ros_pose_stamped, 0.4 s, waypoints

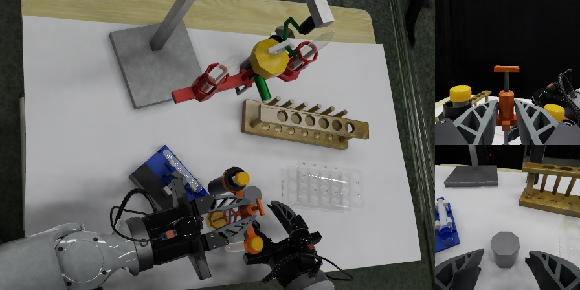R 240 -239 42, 85 14 -50, 17 -99 1, 51. L 225 -143 184, 20 -98 6, -98 -20 0, 16. Camera 149 203 924, 22 -38 -90, -10 -93 37
right_pose: {position: {x: 0.2395, y: -0.2393, z: 0.0423}, orientation: {x: -0.862, y: -0.076, z: -0.499, w: 0.040}}
right_gripper: {position: 0.0511}
left_pose: {position: {x: 0.2252, y: -0.1433, z: 0.1837}, orientation: {x: 0.532, y: -0.433, z: 0.565, w: 0.458}}
left_gripper: {position: 0.0160}

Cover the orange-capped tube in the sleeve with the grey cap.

right_pose: {position: {x: 0.2696, y: -0.2333, z: 0.0241}, orientation: {x: -0.861, y: -0.066, z: -0.502, w: 0.039}}
right_gripper: {position: 0.0522}
left_pose: {position: {x: 0.2253, y: -0.1433, z: 0.1837}, orientation: {x: 0.532, y: -0.433, z: 0.565, w: 0.459}}
left_gripper: {position: 0.0000}
